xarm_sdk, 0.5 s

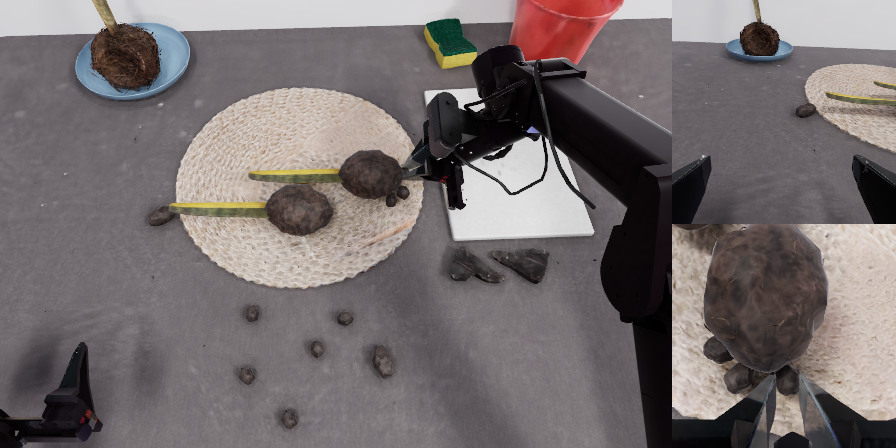R 529 -124 27, 13 65 -75, 99 -2 16, 14. L 235 295 113, 97 -5 -24, -4 -100 6, 92. Camera 75 -4 602, 53 -1 -84, -3 -100 0
right.set_servo_cartesian([529.5, -124.4, 26.6, 168.0, -40.1, 96.7])
right.set_gripper_position(134)
left.set_servo_cartesian([235.5, 294.5, 112.8, 166.9, -75.8, 10.6])
left.set_gripper_position(847)

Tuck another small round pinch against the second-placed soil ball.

right.set_servo_cartesian([525.8, -122.0, 22.7, 169.7, -40.9, 95.5])
right.set_gripper_position(0)
left.set_servo_cartesian([235.5, 294.6, 113.0, 166.9, -75.8, 10.6])
